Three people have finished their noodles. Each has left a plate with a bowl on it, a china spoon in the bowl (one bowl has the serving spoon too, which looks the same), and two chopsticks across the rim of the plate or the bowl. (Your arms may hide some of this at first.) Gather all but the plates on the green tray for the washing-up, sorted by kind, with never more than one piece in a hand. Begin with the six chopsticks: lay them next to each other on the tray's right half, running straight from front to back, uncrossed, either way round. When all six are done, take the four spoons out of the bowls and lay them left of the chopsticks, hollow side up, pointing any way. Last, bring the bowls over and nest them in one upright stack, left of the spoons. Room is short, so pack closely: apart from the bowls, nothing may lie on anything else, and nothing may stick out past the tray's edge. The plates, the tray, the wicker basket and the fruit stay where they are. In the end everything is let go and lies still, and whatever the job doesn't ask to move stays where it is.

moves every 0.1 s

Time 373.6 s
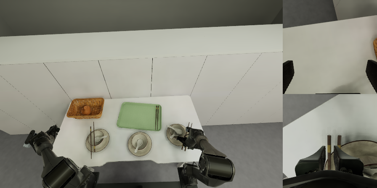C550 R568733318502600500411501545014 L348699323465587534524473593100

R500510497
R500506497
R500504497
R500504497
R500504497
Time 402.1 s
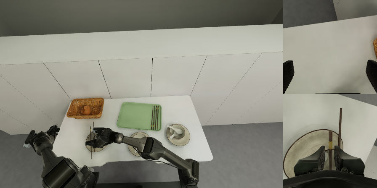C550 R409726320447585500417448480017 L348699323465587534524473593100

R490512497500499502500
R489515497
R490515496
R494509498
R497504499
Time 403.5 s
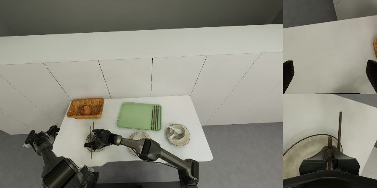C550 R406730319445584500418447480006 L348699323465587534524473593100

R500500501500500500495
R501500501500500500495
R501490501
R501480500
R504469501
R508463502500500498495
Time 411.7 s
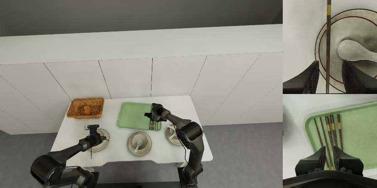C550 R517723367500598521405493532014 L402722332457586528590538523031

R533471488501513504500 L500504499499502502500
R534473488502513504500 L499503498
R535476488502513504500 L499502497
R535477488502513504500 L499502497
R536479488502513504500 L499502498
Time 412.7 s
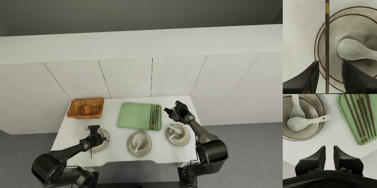C550 R549706361502595530423482562014 L402723331456586528590539521031

R538487488503511502500
R538488488503511501500
R538489488503511501500
R538490488504511501500
R538491488504511501500
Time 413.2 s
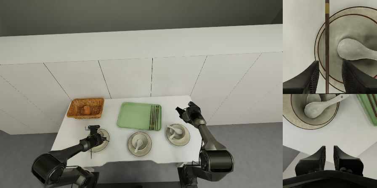C550 R567702357508594534435479573014 L402723331456586528590539521031

R538491489504511500500
R538491491505511500500
R539491492505511499500
R539492492505511499500
R539493492505511499500
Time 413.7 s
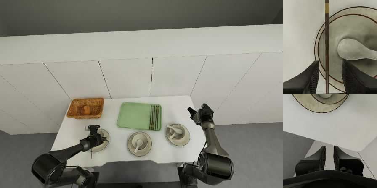C550 R585700354516592536449477583014 L402723331456586528590539521031

R538494491505511499500
R538494492505511499500
R539494492505511498500
R539494493505511498500
R525496496504507499500
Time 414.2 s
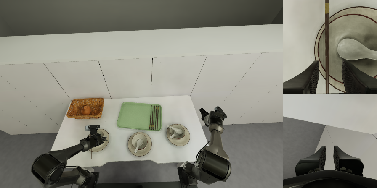C550 R602699350525590537463474589014 L402723331456586528590539521031

R523497498504506499500
R523498499504506499500
R524498499504506499500
R516497501503504499500
R514497502503503499500
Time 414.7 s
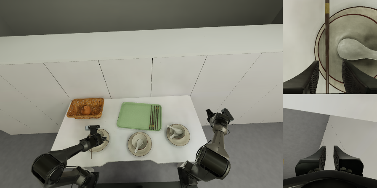C550 R610699348529588537470472591014 L402723331456586527590539521031

R513498502503503499500
R513498501503503500500
R511498502502503500500
R510498502502502500500
R509498502502502499500
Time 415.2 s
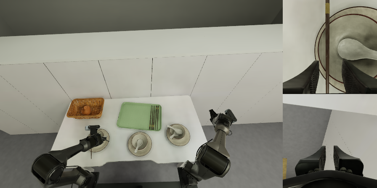C550 R615699347531588536474471592014 L402723331456585527589539521031

R509498502503502499500
R509498502503502499500
R506498502
R503499503
R500499503
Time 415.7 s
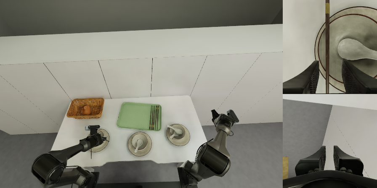C550 R618699347533587537475470592014 L402723331456585527589539521031

R500499503
R500499503
R500499503
R500499503
R500499502
hold
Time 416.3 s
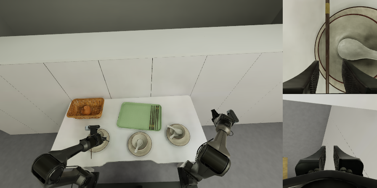C550 R617699347533587538475469592014 L402723331456585527589539521031

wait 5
L496504500
L493507499499500501500
L491515498
L491522499
L493521499
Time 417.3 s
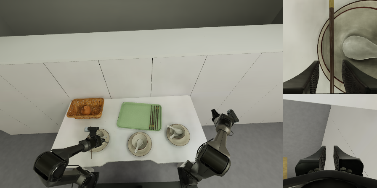C550 R618699347533586538475469592014 L398727330454585526588542521031

L496517501
L499511501
L501506502
L501504501
L501503501
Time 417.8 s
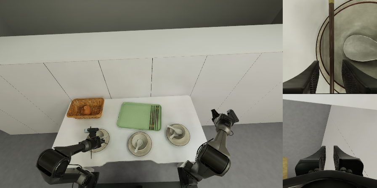C550 R618699347533586538475469592014 L397730330454585527589541521031

L501503501
L501503500
L501502500
hold
L500501500500500500470
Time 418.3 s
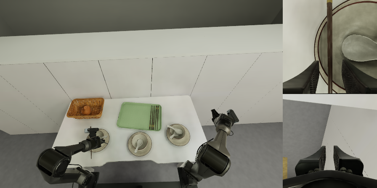C550 R618699347533586538475469592014 L397731330455585527589540521023

L500500500500500500470
L500500500500500500485
hold
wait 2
L500490500
L500480500
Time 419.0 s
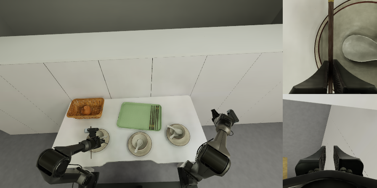C550 R618699347533586538475469592014 L397730330456585527589540520005

L502467502
L503459503
L516467509501501499497
L528478514501503497497
L536487518501503496497
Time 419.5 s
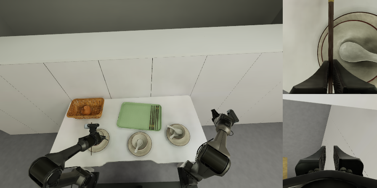C550 R618699347533586538475469592014 L403719334458586529590538519005

L539491520501503496497
L540494520500503496497
L540495519501503496497
L540496519501503495497
L540496519501503495497
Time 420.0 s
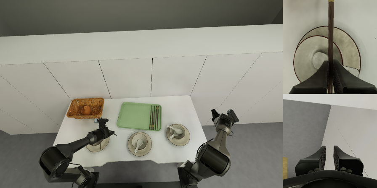C550 R618699347533586538475469592014 L418718342464588532593533513005

L540497520500502495497
L541497520500503495497
L541497520500503496497
L541498519500504496497
L541498519500504496497
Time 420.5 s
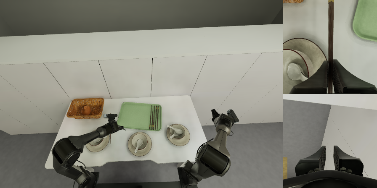C550 R618699347533586538475469592014 L434719351471589534596527510005

L541499518500504496497
L541499518500504496497
L541499518500504496497
L541499519500504495497
L541500519500504495497
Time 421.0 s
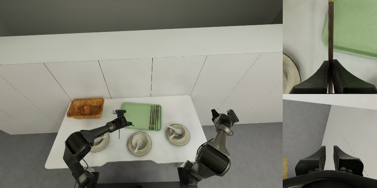C550 R618699347533586538475469592014 L450720360478591536597522505005

L541500518500504495497
L542501518500504496497
L543501518500505496497
L542501518500505495497
L541502517500505495497
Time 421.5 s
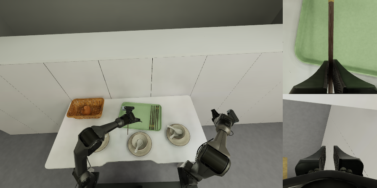C550 R618699347533586538475469592014 L466723369485592537599516500005

L542502517500504495497
L542503517500504495497
L542503517500505496497
L541505516500505496497
L541505516500505496497
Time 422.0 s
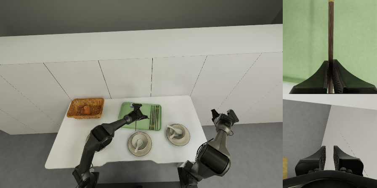C550 R618699347533586538475469592014 L481727378492592538599511495005

L541507515500505495497
L541508515500505495497
L540510515500505495497
L539511514499505495497
L527505508499504497497
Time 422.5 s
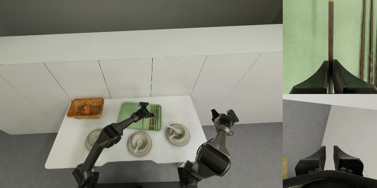C550 R618699347533586538475469592014 L495735385499592538599505490005

L524506506500504497497
L523507505500503497497
L524507506500503496497
L518503502500503497497
L515502500500503498497
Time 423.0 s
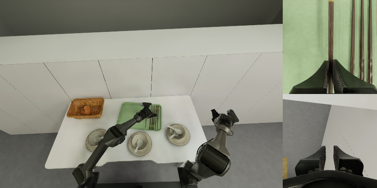C550 R618699347533586538475469592014 L501741389502593538599503488005

L513502500500503498497
L513502501500503497497
L512501500500503497497
L512500501500502497497
L512498502501502497497
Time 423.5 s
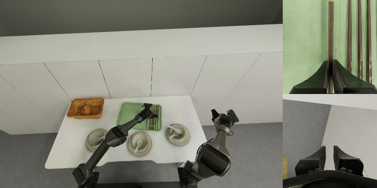C550 R618699347533586538475469592014 L503745389503593537599502486005

L512498502501502497497
L510498501501502497497
L509496501501502498497
L508493501501502498497
L508492500501502497497
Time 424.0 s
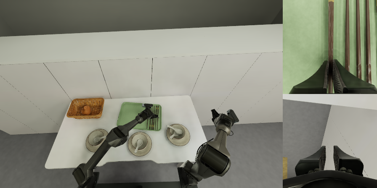C550 R618699347533586538475469592014 L504747390504593537599502486005

L507491499
L507491499
L507489500
L506490501
L506491501
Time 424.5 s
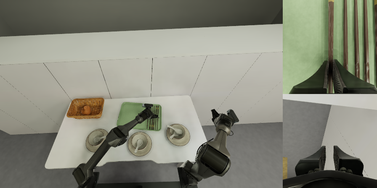C550 R618699347533586538475469592014 L505746389505593536599501485005

L504493501
L503495500
L502497500
hold
hold
